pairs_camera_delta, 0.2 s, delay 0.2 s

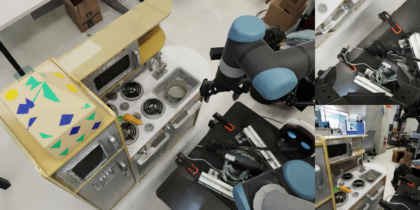R 206 -21 792, 1 53 85, 100 -7 3, 85. Camera 1226, 0 -51 -86

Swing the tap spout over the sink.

position x=-48 y=-69 z=+76 rotation rx=+5.8 ry=-7.2 rz=-2.0
